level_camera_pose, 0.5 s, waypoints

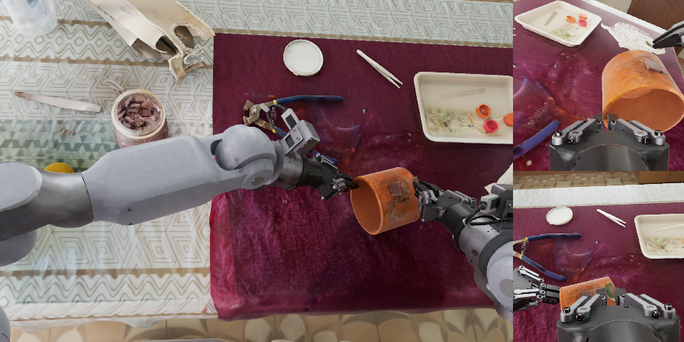R 407 750 277, -4 74 67, 100 0 6, 12. L 323 850 306, 83 56 6, 28 -31 -91, 7. Camera 886, 13 93 35, 99 -14 0
R602688319496574567600500506012 L581713326583556506528469409007

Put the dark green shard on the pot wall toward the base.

R601689319496574567600500506000 L581713326582556506528469409004
